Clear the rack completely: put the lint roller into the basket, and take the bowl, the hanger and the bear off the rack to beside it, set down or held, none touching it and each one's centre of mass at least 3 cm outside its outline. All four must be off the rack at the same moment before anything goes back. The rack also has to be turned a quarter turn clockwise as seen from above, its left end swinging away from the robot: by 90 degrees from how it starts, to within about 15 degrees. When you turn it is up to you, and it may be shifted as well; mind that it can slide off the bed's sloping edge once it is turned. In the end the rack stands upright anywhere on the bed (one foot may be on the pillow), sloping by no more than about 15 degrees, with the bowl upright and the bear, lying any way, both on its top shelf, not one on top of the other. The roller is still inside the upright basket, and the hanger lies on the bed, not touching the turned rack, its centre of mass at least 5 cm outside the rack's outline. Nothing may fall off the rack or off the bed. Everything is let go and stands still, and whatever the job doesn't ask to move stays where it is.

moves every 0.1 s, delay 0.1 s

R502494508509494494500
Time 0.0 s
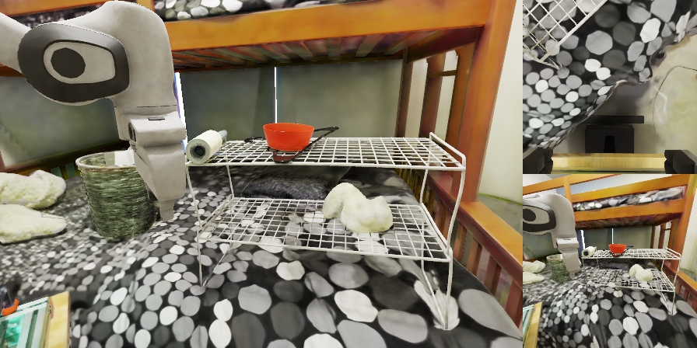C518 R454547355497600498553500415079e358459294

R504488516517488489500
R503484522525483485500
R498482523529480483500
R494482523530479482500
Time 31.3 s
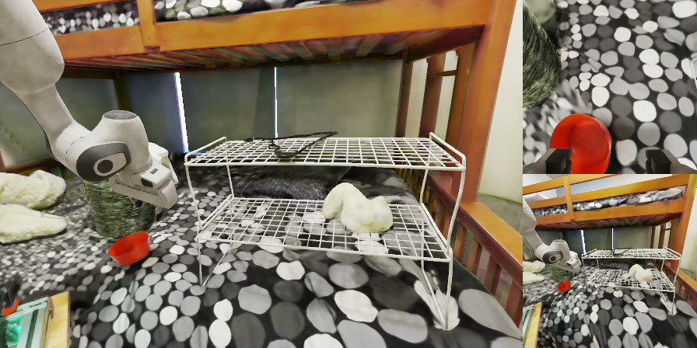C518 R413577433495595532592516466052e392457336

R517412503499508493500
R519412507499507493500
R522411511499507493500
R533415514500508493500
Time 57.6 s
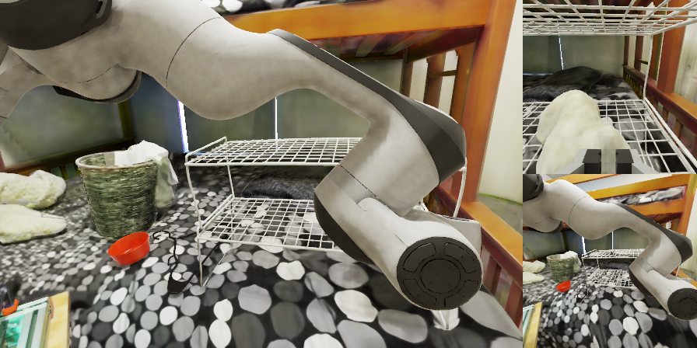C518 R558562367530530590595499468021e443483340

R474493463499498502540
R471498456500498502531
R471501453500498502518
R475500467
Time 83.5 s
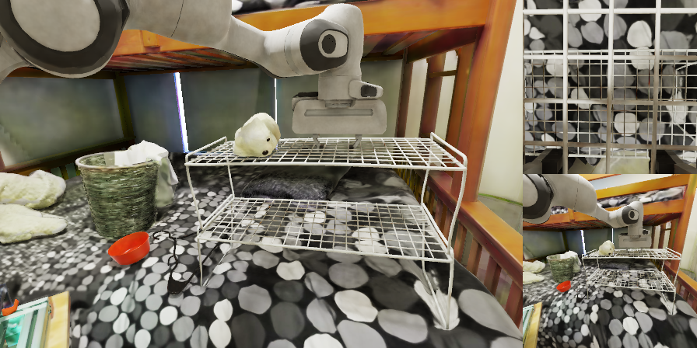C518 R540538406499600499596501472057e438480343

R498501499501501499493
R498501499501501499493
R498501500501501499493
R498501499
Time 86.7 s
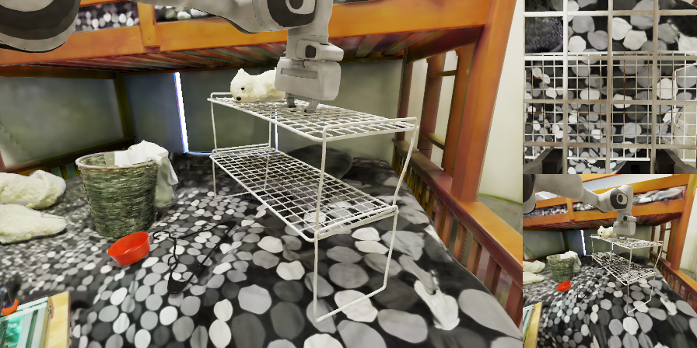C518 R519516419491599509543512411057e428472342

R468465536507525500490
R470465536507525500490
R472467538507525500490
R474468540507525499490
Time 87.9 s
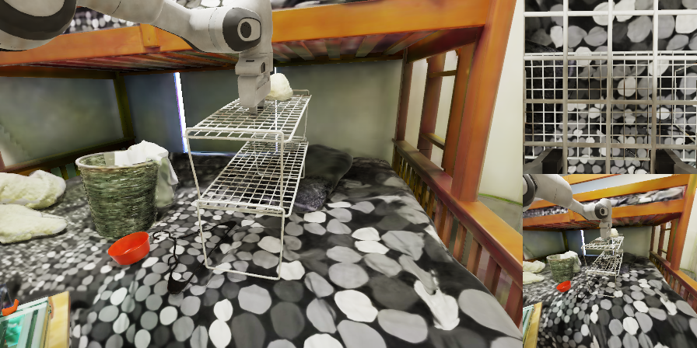C518 R495519452498598517475517405057e418470350

R515477505502502498490
R513477506502501498490
R511476506502501498490
R508476506
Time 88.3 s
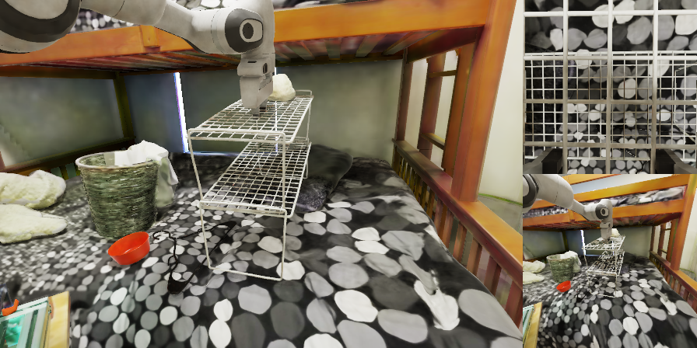C518 R497520451499598517474517405057e419471351

R505476506
R504477505503501498490
R503479504503500498490
R502482504503499497490
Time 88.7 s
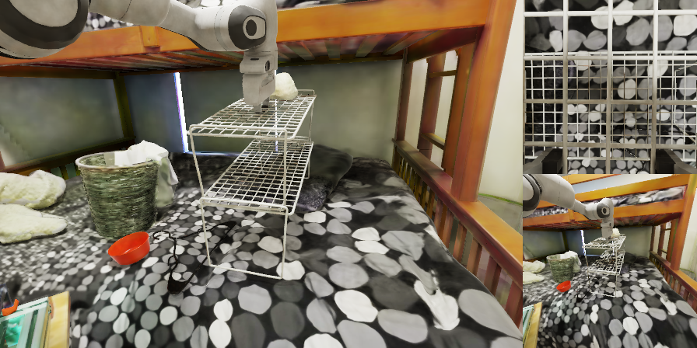C518 R498518452498599516472515405057e420473352

R500484504503498497490
R499487504503498498490
R498491503502498498490
R498496502
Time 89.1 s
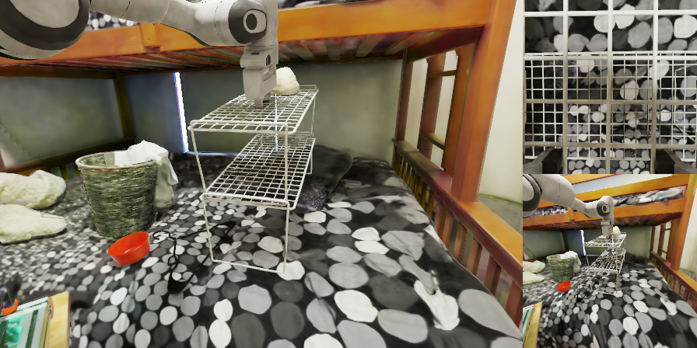C518 R499515453500598518472517406057e420473353

R497499501
R498500500
hold
hold
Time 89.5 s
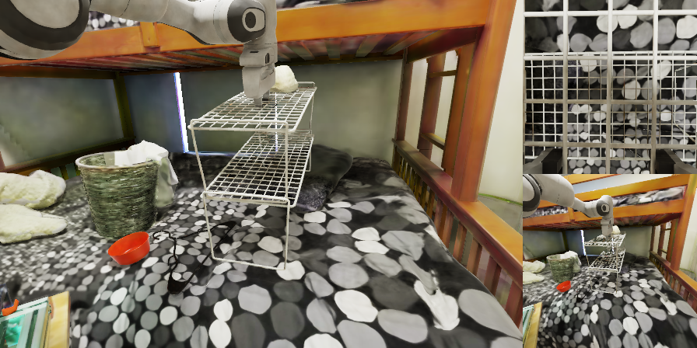C518 R498514453500598519473518405057e420473353

hold
hold
R500501498
R500501498
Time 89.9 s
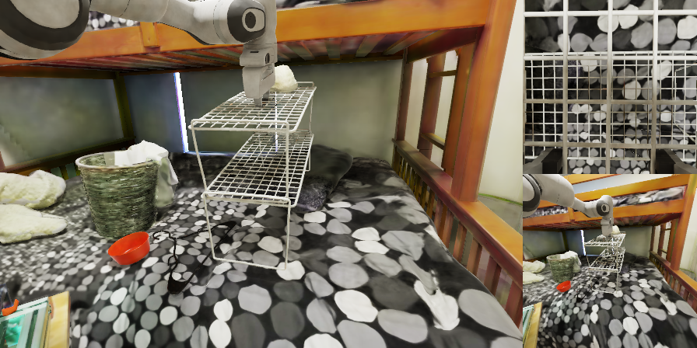C518 R498514454500598519474518405057e420473353

R499500498
R499500497
R499499498
hold
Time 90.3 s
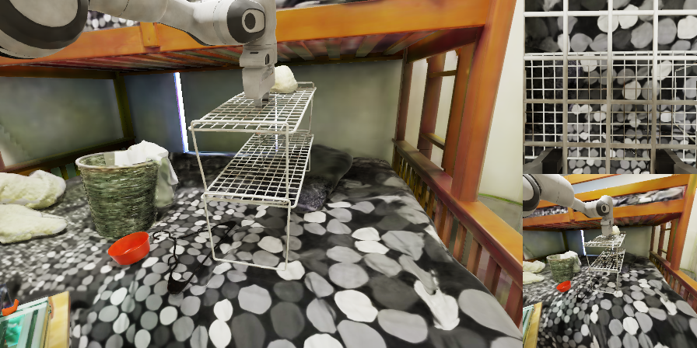C518 R498514453501598519474518405057e420473352

hold
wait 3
R501507502
R500514503500501498490
R500516503
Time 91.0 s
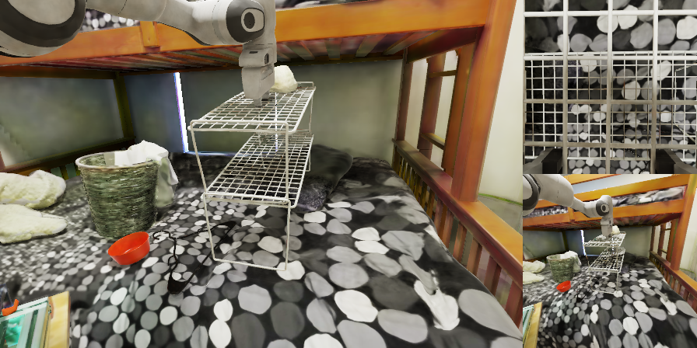C518 R498514453501598519474518405057e420472352

R499516503
R497513501
R497510501
R497505501
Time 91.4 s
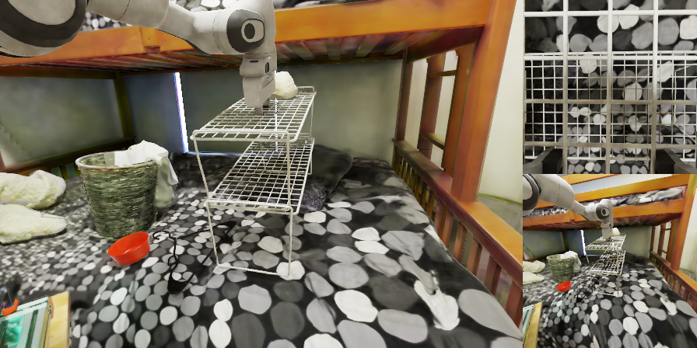C518 R499519454502598519474519405057e420472352

R498502501
R498499501
R498498501
R498498501499500500514
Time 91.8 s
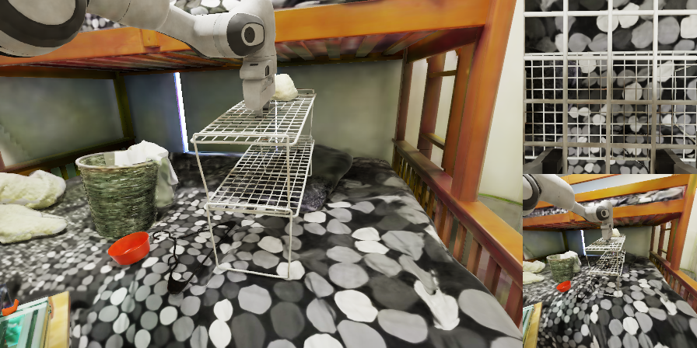C518 R499521454502598519474519405057e419472352

R498498501499500500509
R498499500499500500507
R497511498497500502500
R498524497495501503500
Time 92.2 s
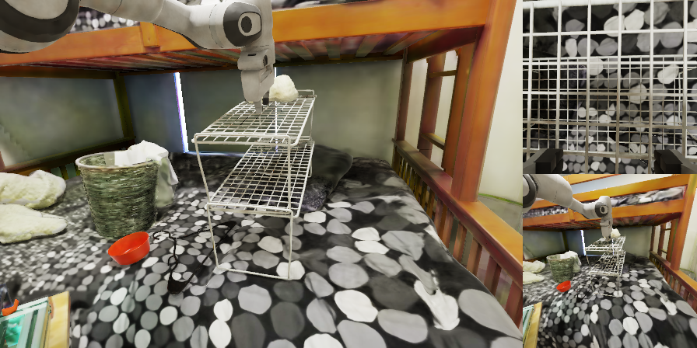C518 R498514454505597523475523406063e418471351

R499529497495501504500
R501524498496501503500
R502514500497501501500
R502504501
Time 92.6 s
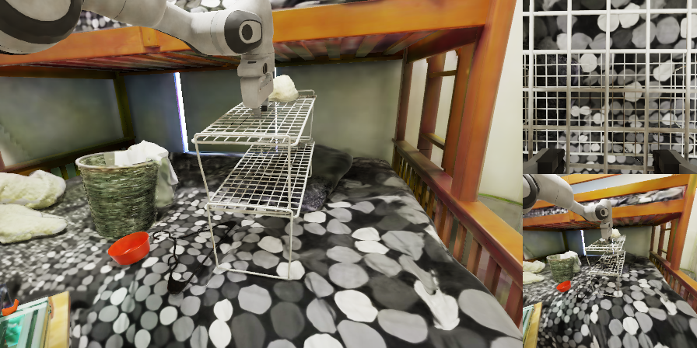C518 R497519454502598519474519405062e419471352

R502503501
R502503501
R502503501
R502503501
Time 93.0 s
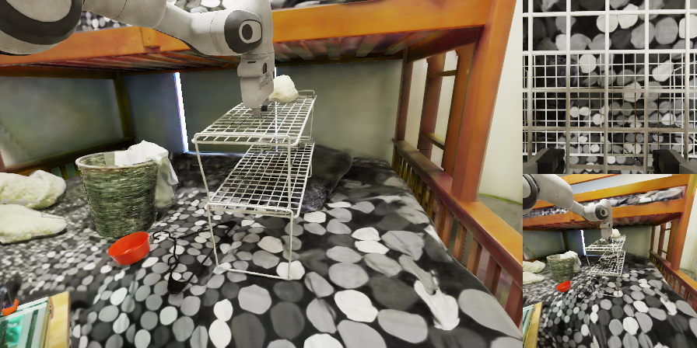C518 R497519454503598519474519405062e419471352

R502503501
R502503501
R502503501
R501503501
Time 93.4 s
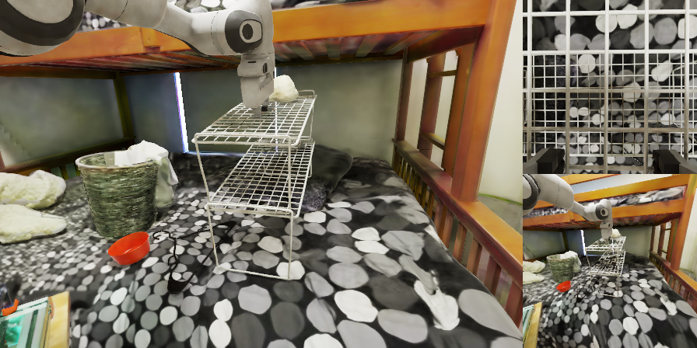C518 R498520453503598518474518405062e419472352

R501503501
R501503501
R501503501
R501503501
R501489498
R501475496
R490464492500496499500
R480454490500491498500
R455458486499481496493
R432465482498472495493
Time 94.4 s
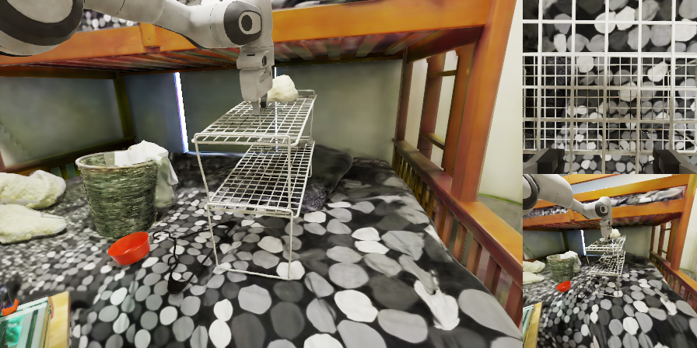C518 R496515452502599516477516404061e418471351

R414474479497467494486
R403481474496464493494
R401487469496463493492
R403490467496462493506
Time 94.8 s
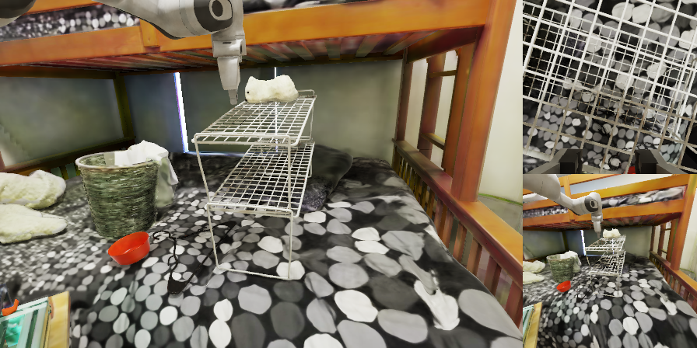C518 R475509451502599511507511401039e408463345

R408500466498462493500
R412509467499462494500
R419526468500463495500
R425539469501464497500
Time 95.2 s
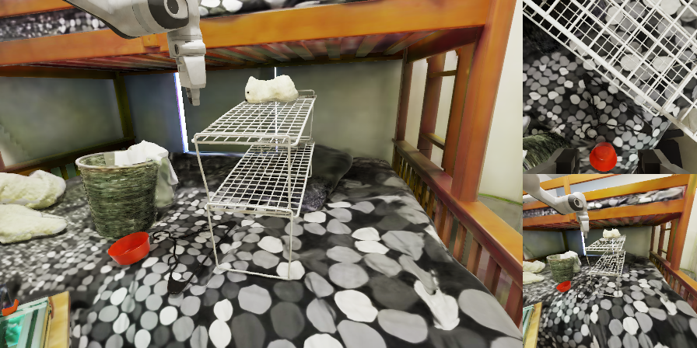C518 R448510446502600506543505410041e397457334

R437554471503467499500
R447564473504470501500
R457571475505475504500
R464574477505478506500
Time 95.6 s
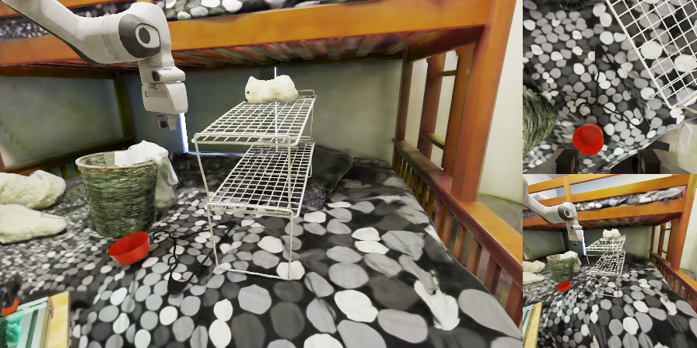C518 R431528441501600504570502429041e391454328

R469574479506480507500
R472574482506482508500
R473575486506482508500
R474578489506483508500
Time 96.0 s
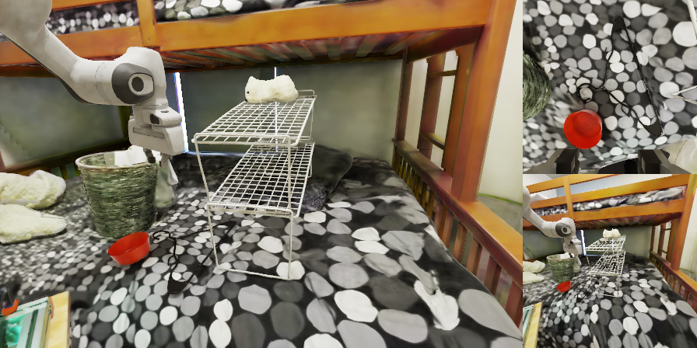C518 R422552435493600505583508444041e391455329

R474579491506483508500
R475580492505483508500
R476580493505483508500
R477579493505483508500
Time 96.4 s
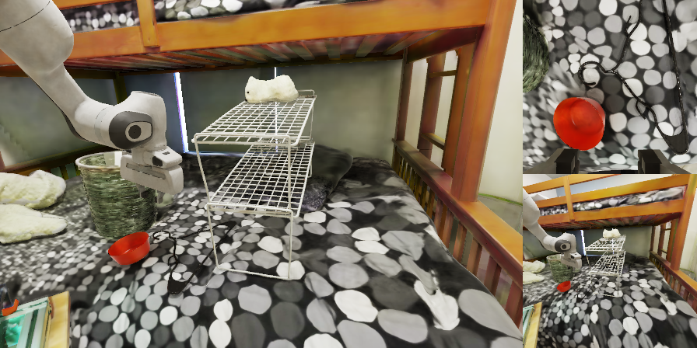C518 R415577432485599504590516460041e395458338

R484554497505489506500
R491529500505494503500
R497506503505498502500
R500491505505500501500
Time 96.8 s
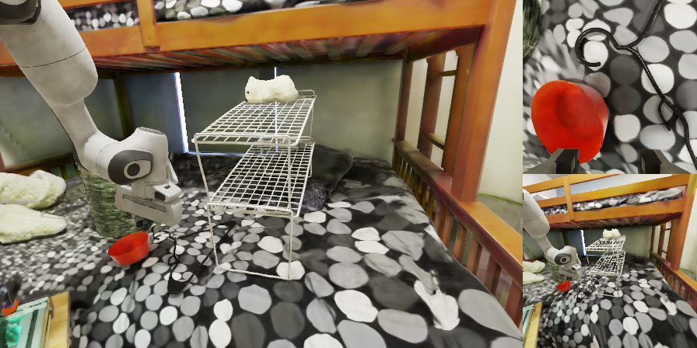C518 R410596429479598502593521471041e400463349

R501486505505500501500
R500487504505500501500
R500489501504500500500
R501492498503501500500
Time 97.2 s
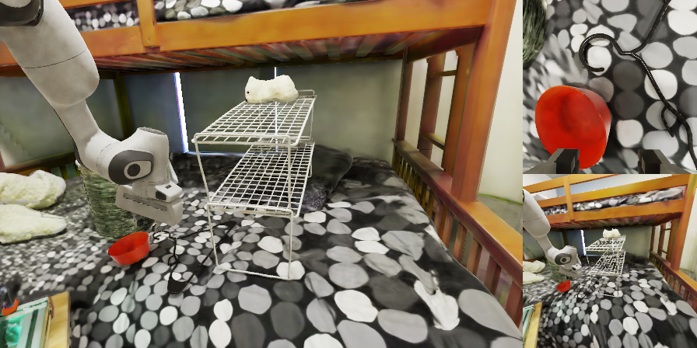C518 R410595431478597504593523472041e400463350

R501495496
R500498494
R499501494
R499501496
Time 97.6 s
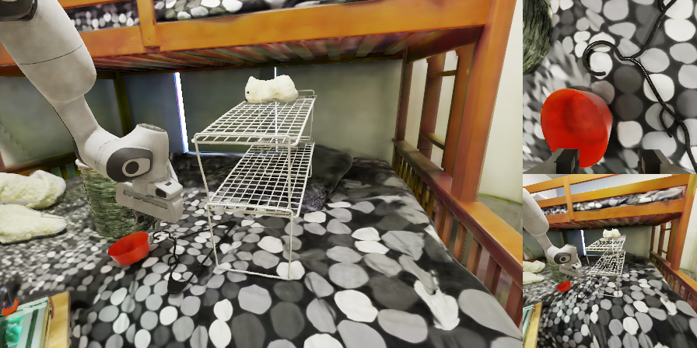C518 R411593431478597506593523472041e399462348

R499501498
hold
hold
hold
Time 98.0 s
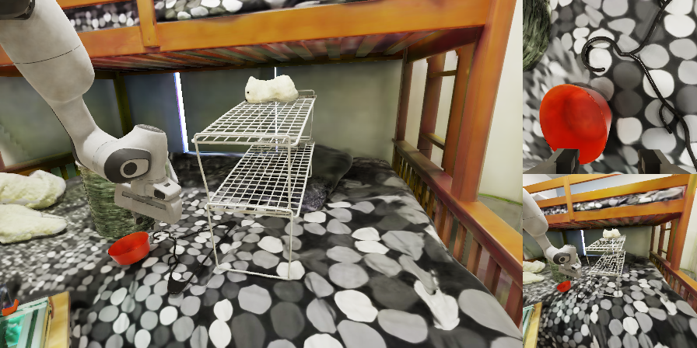C518 R410593430478597506593523472041e399462348

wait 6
R497513502500499498500
R495527502499498497500
R492540502499497495500
R490551502497497495500
R490556502497497494500
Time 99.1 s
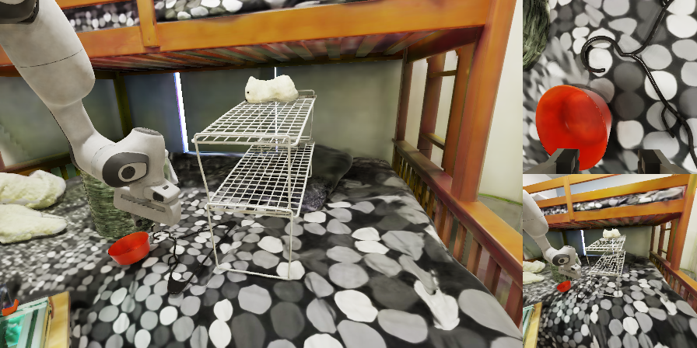C518 R409597430480598507594522473041e400464350

R492555503496497495500
R496547504497498496500
R498538506498499497500
R501526508498500497500
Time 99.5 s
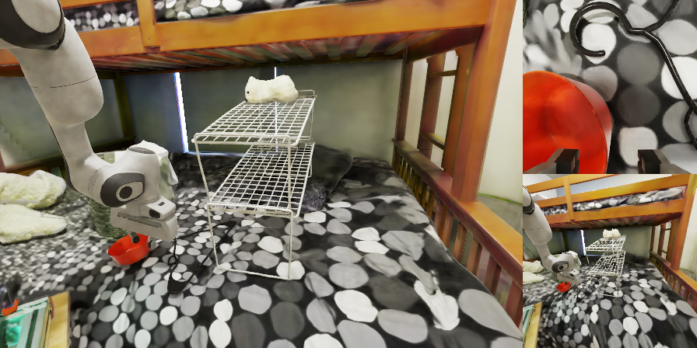C518 R406609429483598505595518475041e401469358

R502517507
R502512507
R502510506
R502510505499499498495
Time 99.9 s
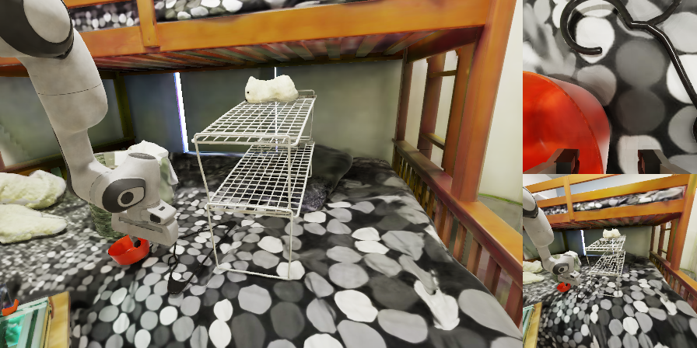C518 R406612430483598505595517475041e402471361

R502510504498499498495
R501510504499500499491
R500509503499500499491
R500506502499500500491
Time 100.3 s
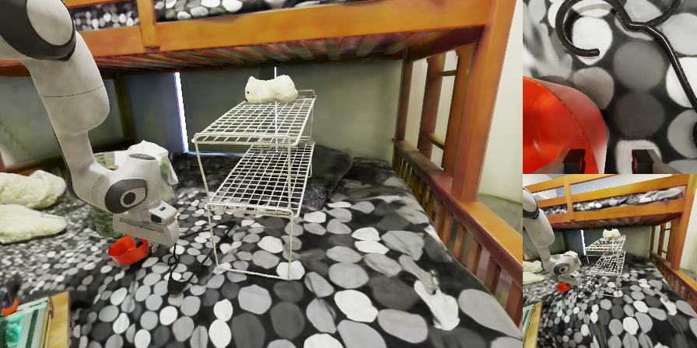C518 R406614431485599504596516475027e402472362

R500503501500500500491
R500499501500500500491
R501497500500500500495
R500497499500500500495
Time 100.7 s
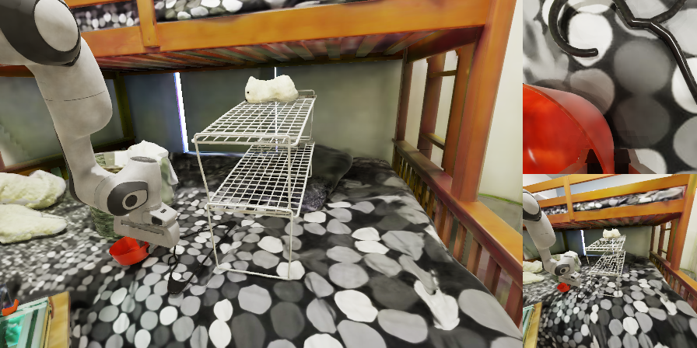C518 R406615432485599504596516475008e402474364

R500497498500500500495
R500497498500500500495
R500497498500500500495
R500497498500500500495
R500497498500500500506
R500497498
R500497498
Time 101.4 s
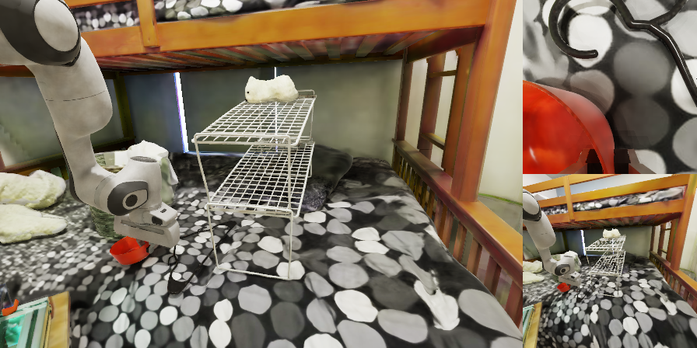C518 R406615432485599504596516475007e402474364

R500497498
R500497498
R500497498
R500498498
R500499498
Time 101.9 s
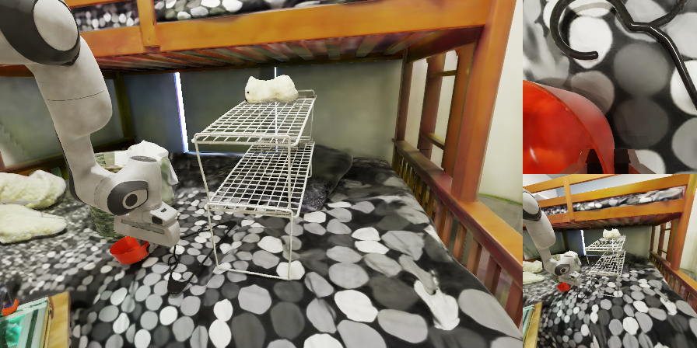C518 R406615432485599504596516475007e402473363

R500499498
hold
hold
hold
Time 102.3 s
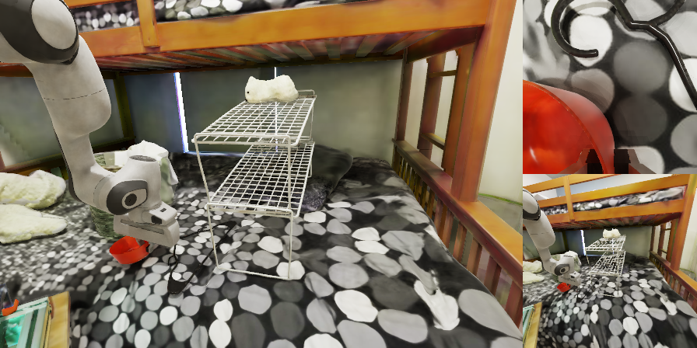C518 R406615431485599504596515475007e402473363

R500483500
R500466500
R502446500
R503431500500500501500
R506418499501500502500
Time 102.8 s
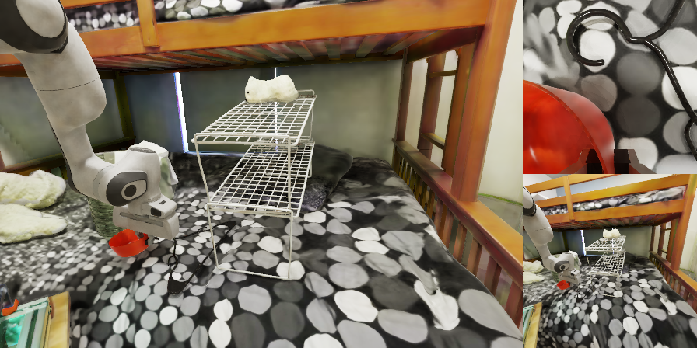C518 R407604432485599504595516475007e399467355

R508412498
R509410498501500503500
R508410499501500503500
R507412501501500504500
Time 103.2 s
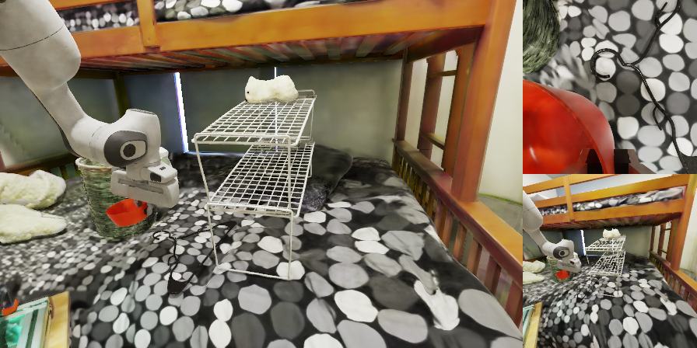C518 R410581432484599504595517475007e394459341

R507412505502499504500
R507413508502499505500
R507413510502499505500
R508414511502500506500
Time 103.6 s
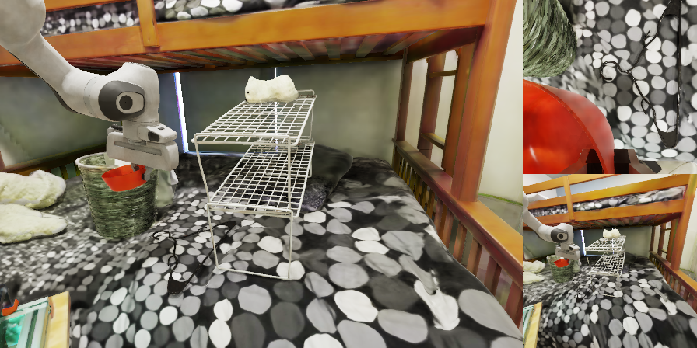C518 R413554431483598504595518475007e388454326

R508414512502500506500
R513415512502500506500
R516415512502499506500
R528420511502499506500
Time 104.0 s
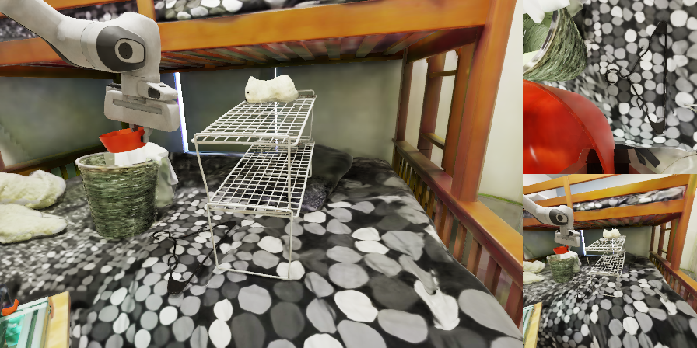C518 R417528432481598505595520475007e386453319

R539425511502499506500
R554439509502498506500
R567451509502497505500
R578470511501496505500
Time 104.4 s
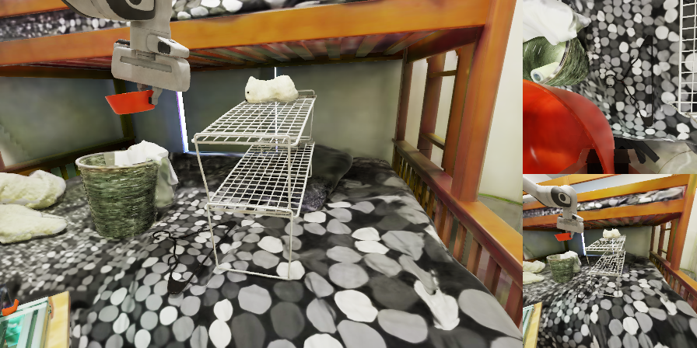C518 R429505429479597508593523472007e387453318

R585486513500495505500
R589501514500495504500
R590509515500495503500
R590513514499495502500
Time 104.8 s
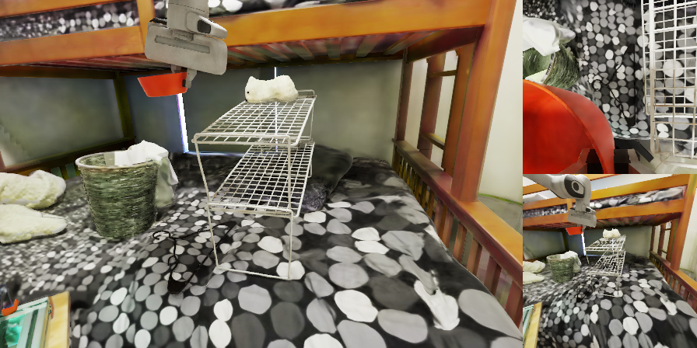C518 R453498426476597509593525472007e395454325

R589513512499494502500
R590512511500494502500
R591511510500494501500
R592511510500495501500
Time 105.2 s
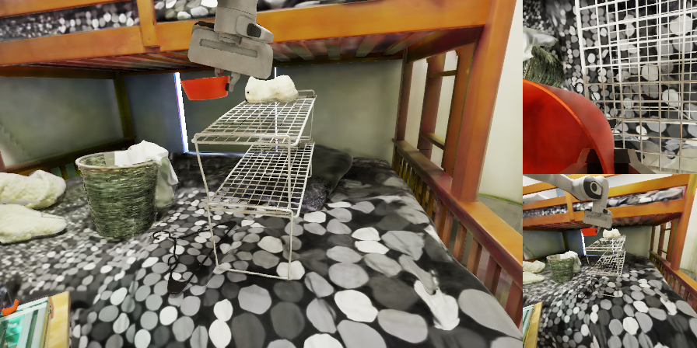C518 R479501424475597508592526472007e409460335

R592512511501495501500
R566511514501495501500
R540510517502494501500
R517507520502494501500
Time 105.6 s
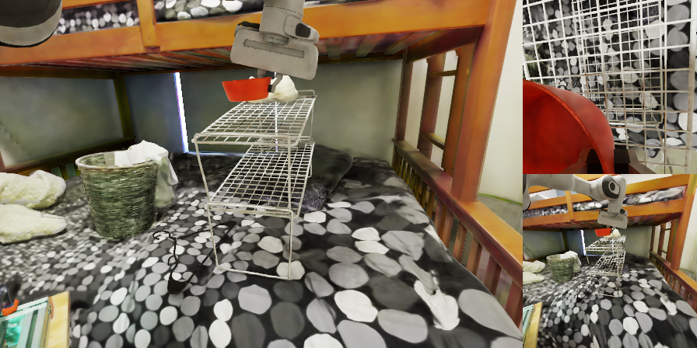C518 R503503421476597507592525471007e424470344

R503503520502494501500
R499500517503494501500
R498501515503495501500
R500503514503496501500
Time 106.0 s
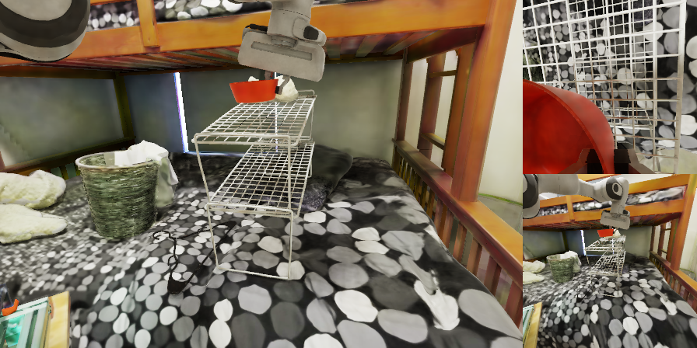C518 R505503423475597506593525472007e428474347

R501503511502497501500
R502502506
R502500503
R501498500
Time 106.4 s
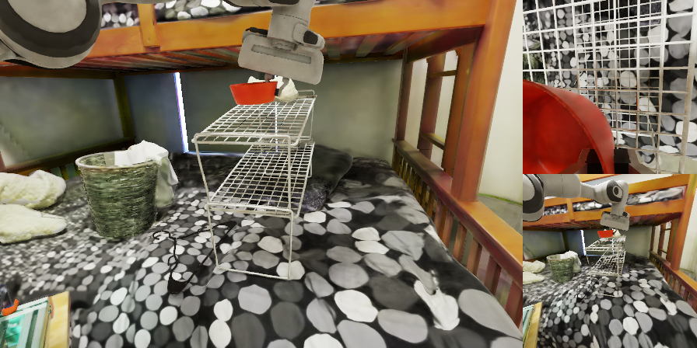C518 R505505426474596507593526476007e429477349

R500497498
R500497497
R500498497
R500499497
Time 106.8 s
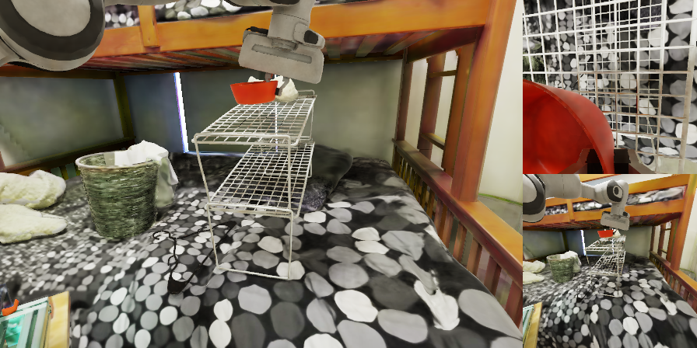C518 R505504426475596507594526476007e430477349

R500500497
R499500498
R499500498
R498500499
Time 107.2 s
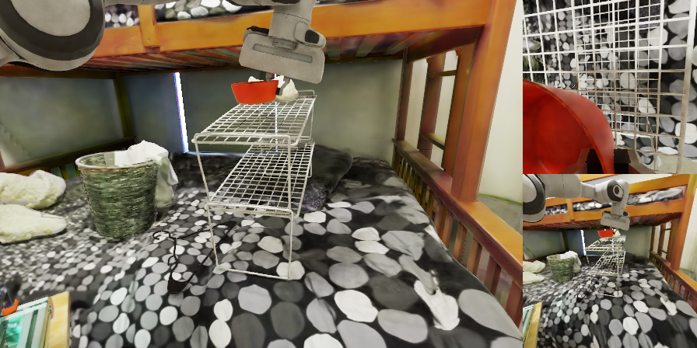C518 R506504426475596507593526476007e430477349

R498500499
R497513500
R495526501
R495533502
R494534502
R493527502
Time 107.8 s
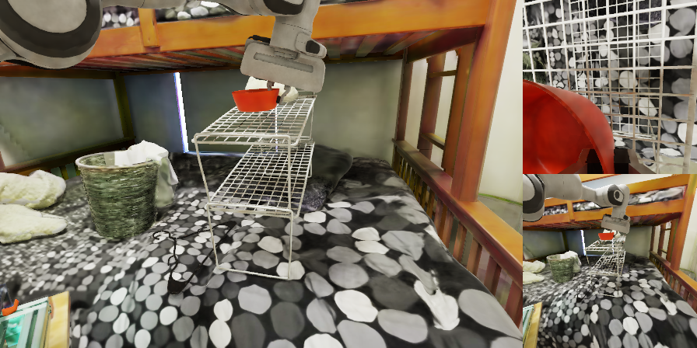C518 R506511426473596507593528475007e429476349

R493520501
R494510501
R495504501
R496500501502499498500
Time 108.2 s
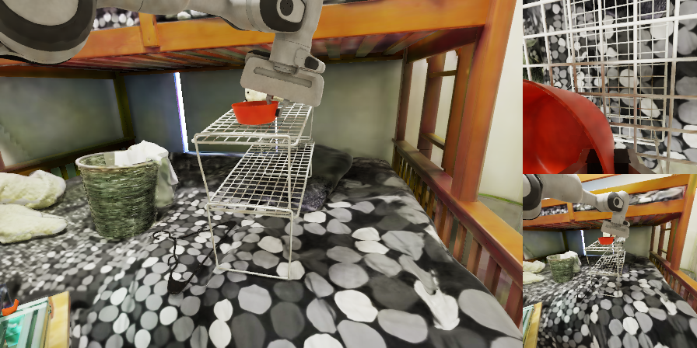C518 R505517426472596506593528475007e428475348

R497499502502499498500
R497500502502499498525
R498500503501500498525
R497501502501500498517
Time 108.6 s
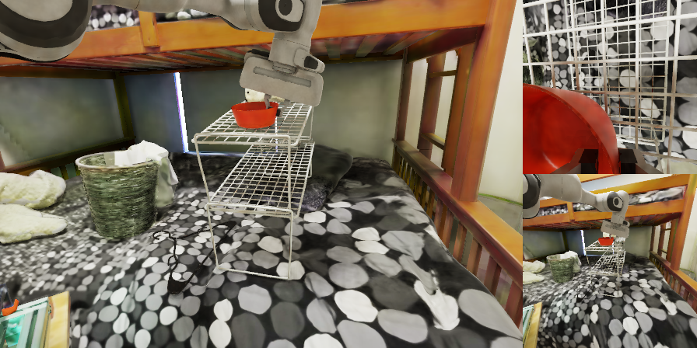C518 R505517426473596507593528476032e427474347

R497501502
R498501501
hold
hold
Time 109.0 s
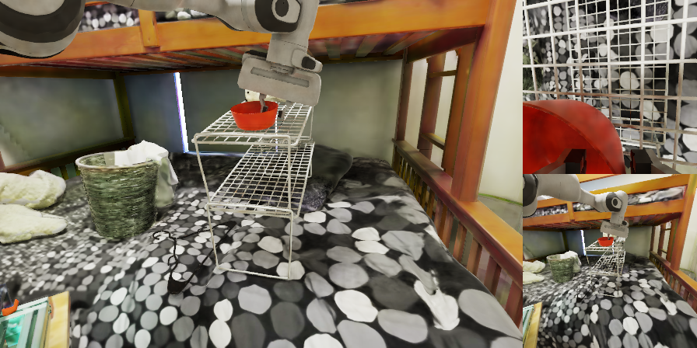C518 R504517427474596508593527476031e426473347

hold
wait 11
R506484499
R510469498
R508455488500500500540
